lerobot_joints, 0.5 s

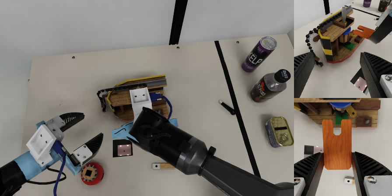R joints 48 95 -75 -11 64 48, 271 -44 124, 26 3 -96, 7 -100 -1, 43. L joints -5 70 -25 84 -43 -57, 281 104 155, 57 -71 -41, -78 -62 0, 71. Camera 121 -39 710, 38 -4 -92, -11 -99 0
{"right_j1.pos": 47.8, "right_j2.pos": 95.0, "right_j3.pos": -75.3, "right_j4.pos": -11.4, "right_j5.pos": 63.5, "right_j6.pos": 48.3, "right_grip.pos": 45, "left_j1.pos": -5.3, "left_j2.pos": 69.8, "left_j3.pos": -24.9, "left_j4.pos": 84.1, "left_j5.pos": -42.6, "left_j6.pos": -57.0, "left_grip.pos": 74}

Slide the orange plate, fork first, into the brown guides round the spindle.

{"right_j1.pos": 45.8, "right_j2.pos": 97.1, "right_j3.pos": -79.3, "right_j4.pos": -12.2, "right_j5.pos": 65.1, "right_j6.pos": 46.9, "right_grip.pos": 0, "left_j1.pos": -5.3, "left_j2.pos": 69.8, "left_j3.pos": -24.9, "left_j4.pos": 84.1, "left_j5.pos": -42.6, "left_j6.pos": -57.0, "left_grip.pos": 75}
